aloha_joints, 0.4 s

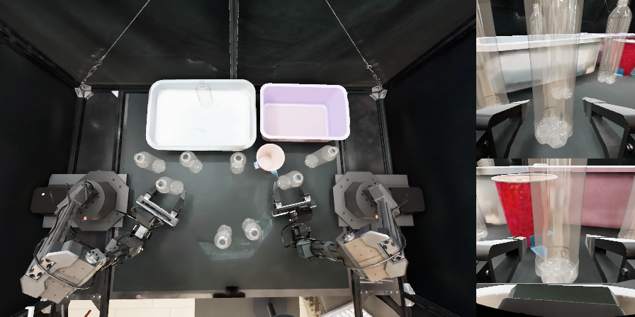R joints 34 38 43 111 -91 -7, 61 -191 44, 97 22 -6, 22 -98 0, 67. L joints -44 35 57 -102 -85 -2, 41 202 47, 85 -52 -6, -52 -86 1, 67. Camera -2 0 857, 18 -3 -98, 0 -100 3
[-0.770, 0.619, 0.995, -1.784, -1.482, -0.027, 0.99, 0.593, 0.672, 0.759, 1.938, -1.592, -0.128, 1.00]

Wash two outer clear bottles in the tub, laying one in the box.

[-0.767, 0.623, 0.997, -1.784, -1.479, -0.027, 1.00, 0.585, 0.666, 0.763, 1.937, -1.590, -0.124, 1.00]
